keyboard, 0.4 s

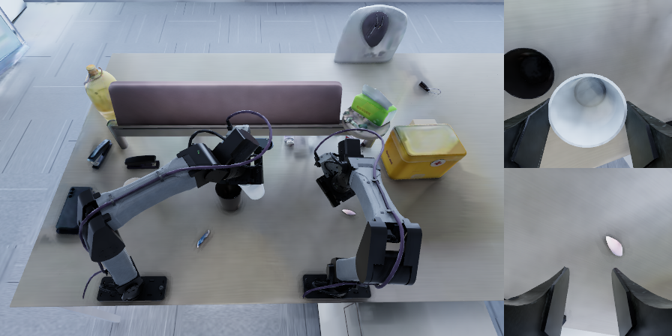R 286 849 431, -2 96 27, 86 -12 50, 46. L -9 724 442, 33 76 56, 94 -28 -17, 76. Camera 954, 0 84 55, 100 0 0

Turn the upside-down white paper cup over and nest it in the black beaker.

R> d20 f21 w13 k10 q16 l9 L> f1 x41
